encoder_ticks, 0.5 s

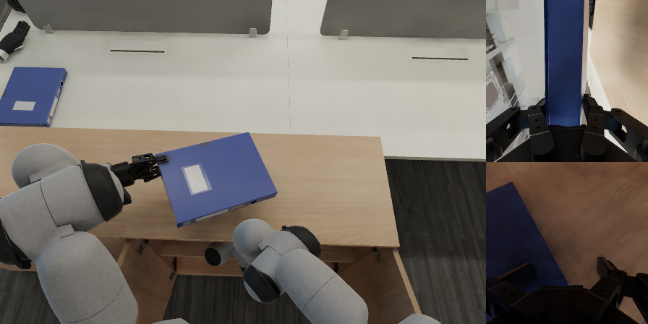R joints 42 100 -2 -63 -83 146 112, 471 56 33, 52 -31 -79, -57 -82 -6, 85. L joints 21 37 14 -119 -82 78 -158, 524 298 571, 35 -94 0, 0 0 -100, 40. Camera 51 40 1504, 46 2 -89, 3 -100 0
2528,3183,2027,1327,1102,3707,3321,85,2288,2468,2204,691,1111,2932,250,40

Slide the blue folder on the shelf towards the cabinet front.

2534,3170,2031,1287,1064,3706,3371,85,2288,2468,2204,691,1111,2932,250,0
